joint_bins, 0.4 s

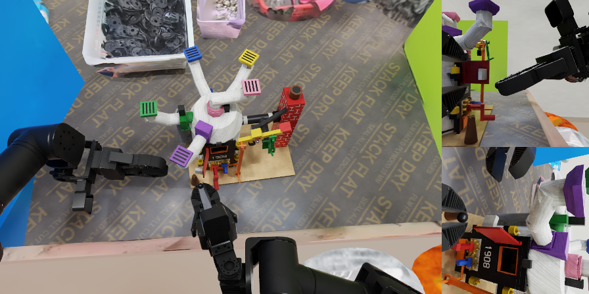R joints -23 -29 64 -134 -57 33 -68, 388 46 104, 86 30 -41, 32 -95 0, 12. L joints 102 136 79 -55 -69 -63 73, 440 141 128, -6 -100 0, 0 0 -100, 31. Camera 146 3 873, 42 0 -91, 0 -100 0

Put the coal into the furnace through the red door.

124 107 130 112 158 121 129 0 128 128 128 128 128 128 128 87
